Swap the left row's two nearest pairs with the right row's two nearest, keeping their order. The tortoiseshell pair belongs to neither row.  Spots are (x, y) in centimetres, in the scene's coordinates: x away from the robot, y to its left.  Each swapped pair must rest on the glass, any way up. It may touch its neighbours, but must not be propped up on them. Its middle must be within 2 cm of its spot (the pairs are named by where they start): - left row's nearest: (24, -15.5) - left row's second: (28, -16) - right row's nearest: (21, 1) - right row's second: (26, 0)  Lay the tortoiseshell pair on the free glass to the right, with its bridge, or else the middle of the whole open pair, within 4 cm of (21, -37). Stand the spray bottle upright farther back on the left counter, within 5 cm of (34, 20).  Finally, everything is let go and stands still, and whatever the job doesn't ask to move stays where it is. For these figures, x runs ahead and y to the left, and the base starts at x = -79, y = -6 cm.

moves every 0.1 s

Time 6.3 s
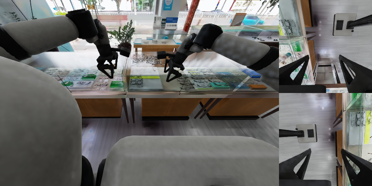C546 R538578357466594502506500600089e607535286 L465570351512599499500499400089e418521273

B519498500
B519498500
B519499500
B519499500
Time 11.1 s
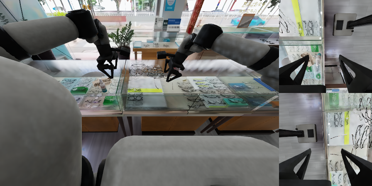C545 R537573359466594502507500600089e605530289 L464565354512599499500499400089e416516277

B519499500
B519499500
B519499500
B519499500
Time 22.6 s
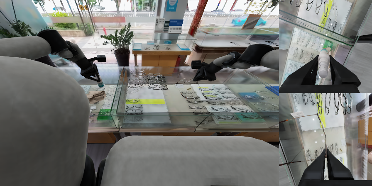C545 R587586364469591529515474595005e620520263 L441582359531594512538499408031e414519265

R525503499 L510502525501494499500
R515510499 L509501526501494499500
R511516500 L506499534501490500500
R517521500 L508498541502488500500
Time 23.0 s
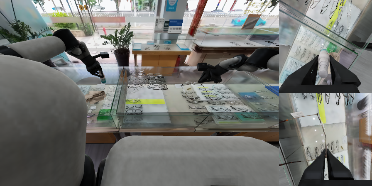C545 R596590363469591528515476596005e620521262 L441583370529594516551499414031e417525276

R511514500 L512500524501494499500
R503515501 L511499525501493499500
R499520502 L505500534501488500500
R498526501 L506499539502487500500
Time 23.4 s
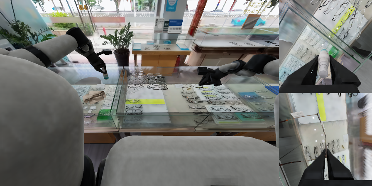C545 R598596364470591529515475596005e621523263 L442583381526594520564499423031e423530286

R498524500 L514508536501490500500
R498520499 L511515533501492500500
R499513499 L508513521501495500500
R498507499 L505515509
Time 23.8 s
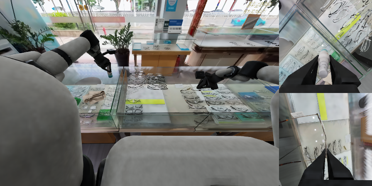C545 R598602364470591528515475596005e621526265 L445587391524594523571499430031e431534295

R499503500 L503518505
R499503500 L500521503
R499503500 L503523501
R499503500 L502517502
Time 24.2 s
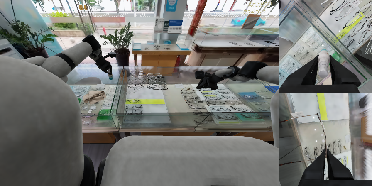C545 R598602364470591528515475596005e621527265 L445593392524594523572499430031e431537295

R499502500 L502509504
L501507504
L502508503
L501511502
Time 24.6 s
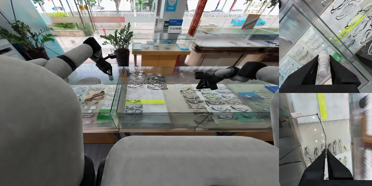C545 R598602364470591528515475596005e621527265 L445595392524594524572499430031e431538296

L502512502
L502511503
L503507503
R500500500500500500514 L501505503501501500526
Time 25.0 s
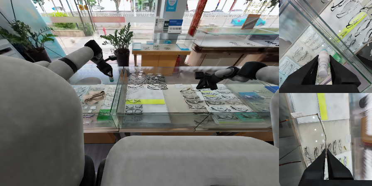C545 R598602364470591528515475596005e621527265 L445598392524594523572499430031e431540296

R500500500500500500514 L501503503501501500526
R500501500500500500509 L501503502501500500516
L502503502
L501504501
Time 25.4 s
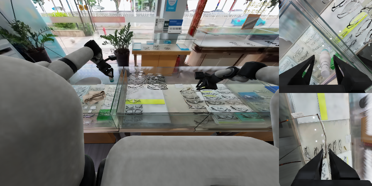C545 R597603364470591528515475596017e621527265 L445598392524594524572500430055e431540296

L502503501
L501502500
hold
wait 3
R500489497 L497490498
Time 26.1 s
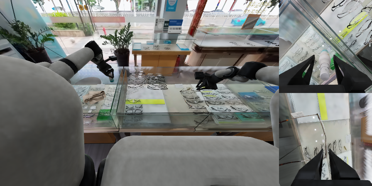C545 R598603364470591528515475596017e621526265 L446598392524594524572500430055e431540295

R499479495 L494480495
R490466494499499500500 L491463491
R481459493 L484450487
R470473498497500501500 L495461486500500500495
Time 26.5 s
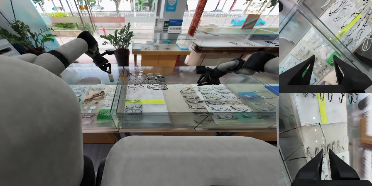C545 R593591362470591528514476596017e620522263 L443585390524594525571501429054e428535293

R466491503495500501500 L509480483499502499495
R461501505495499501500 L517493481497502498495
R456500505496498501505 L523504480497502498492
R459498506497499501505 L527509480498503497495
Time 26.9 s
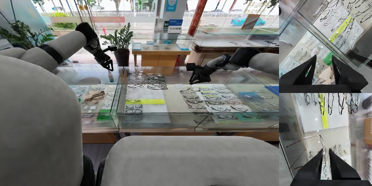C545 R580591365469593522515482597020e619526269 L453580383529593523567498426044e426532290

R460499505496498501500 L527513480497503497493
R473500501497498501500 L513509488498500498495
R474499502497499501500 L515506489499501498492
R471500503496500500500 L521507486499501498492
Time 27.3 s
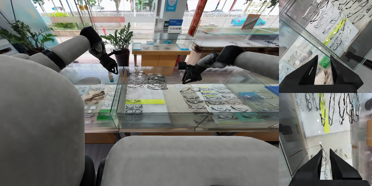C545 R569591366469593518514486598021e617530275 L462583378533592521564494424033e424536288

R460500505496499501500 L530510481498503497492
R474499502497499501500 L517508488498502498500
R478499503497500500500 L517508488498501498494
R474500505496500500500 L524508485498502498495
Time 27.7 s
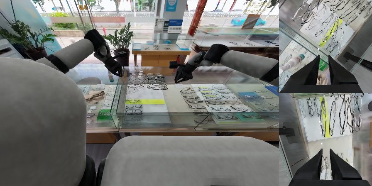C545 R558591368468594514514490598021e613534282 L470586373536591519562492422024e424539288

R461500505496499501500 L533511481497504497500e502509501
R473499502497499501500 L521508488498502497500
R480500502498500500500 L516509489498501498500
R483502503497501499500 L516510488498502498500
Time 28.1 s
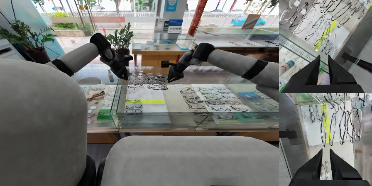C545 R547592370467594511514493599021e607537289 L479589369540590517559488420023e424543288

R479503502496500500500 L520510488498503498500
R479501501497499501500 L517508490
R487501502 L513506491499501499500e501499501
R493501500 L508504494e500494500
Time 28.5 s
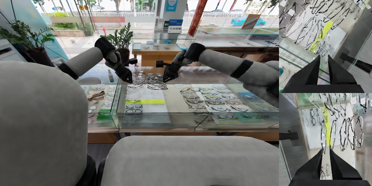C545 R540593371466594508513496599021e603539293 L487592365544589513556485419023e425546289

R496503499 L503506496
R499505499 L498504501
R500507499 L500506499
R499508499 L501507498
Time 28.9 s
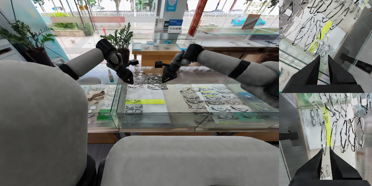C545 R539594371466594508513496599021e603540294 L487593365543589514556486419023e425546289

R499509499 L502509497
R498509499 L502510497e500497499
R499506499 L502506497e499494499
R500503499 L499503497
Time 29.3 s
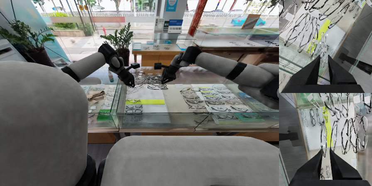C545 R539597371466594508513496599021e602541294 L489597363544589513556484418023e425546289

R501502499 L495497502
L497498502
L498499501
L498499501
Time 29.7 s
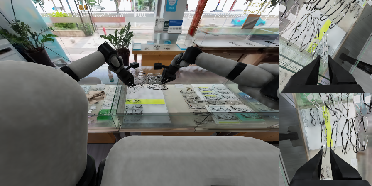C545 R539597371466594508513496599021e602541294 L489597364544589513556485419023e425546289

L498500500
hold
hold
hold
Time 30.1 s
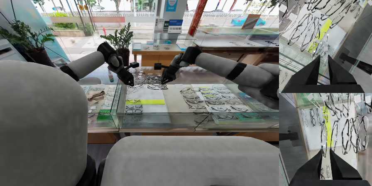C545 R538597371466594508513497599021e602541294 L488596364543589514556485419023e425545289

hold
R501508501 L498508498
R502515501499501500500 L495516496499500499500
R500520500 L497522495
R497518500 L500526493
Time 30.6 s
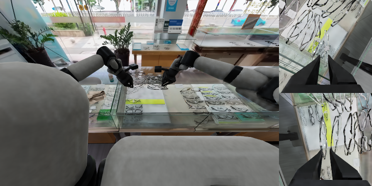C545 R540603372467594507515498599021e602544295 L487601363544589514556485419023e424547288

R496509500500499501495 L502517495499500500495
R497502500500499501495 L501507497499500500495
R497500500501499501492 L502502499499500500492
R498500500501499501493 L502502498499500500493
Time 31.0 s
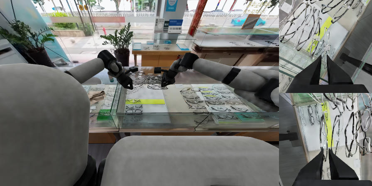C545 R540604372467594507515497599012e601545295 L487603363544589514557485419013e424548287

R498500500500499501494 L501503498499500500494
R497499499500499501495 L501502498500500500495
R498498500500499500495 L501501499500500500495
R499499499500500500495 L501502499499500500495
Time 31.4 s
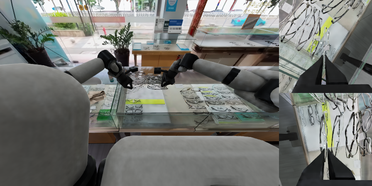C545 R539605372467594507514497599008e601545295 L487603363544589514557485419005e424548287

R499498500500500500495 L501502499
R500499500500500500506
L500501499500500500506
R500490500 L500491499
